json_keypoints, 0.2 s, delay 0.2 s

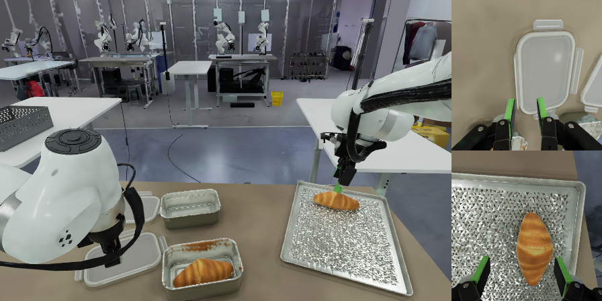R 643 -396 100, 8 22 -97, 95 -33 1, 83. L 347 214 110, 30 14 -95, 85 41 32, 28. Camera -80 -44 573, 90 1 -44, 1 -100 -1
{"right": {"points": [632.6, -422.5, 216.8, 593.7, -379.3, 99.8, 691.3, -412.8, 100.6]}, "left": {"points": [311.3, 197.4, 223.2, 367.2, 223.5, 117.5, 326.3, 203.8, 101.9]}}

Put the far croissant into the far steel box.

{"right": {"points": [639.7, -436.4, 216.4, 601.7, -390.9, 100.0, 698.7, -426.2, 100.3]}, "left": {"points": [311.2, 197.4, 223.0, 367.4, 223.5, 117.4, 325.8, 203.6, 101.6]}}
